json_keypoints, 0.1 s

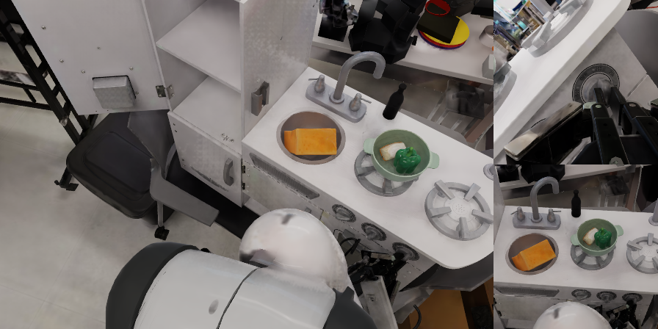R 460 -398 217, 56 -79 -23, -70 -32 -64, 12. Camera 199 -70 1064, 51 -1 -86, -2 -100 0
{"arm": {"points": [391.9, -302.5, 244.2, 471.0, -392.6, 227.4, 448.3, -402.9, 206.8]}}

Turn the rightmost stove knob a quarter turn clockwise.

{"arm": {"points": [395.5, -298.9, 239.9, 466.0, -395.4, 224.8, 454.3, -399.2, 208.6]}}
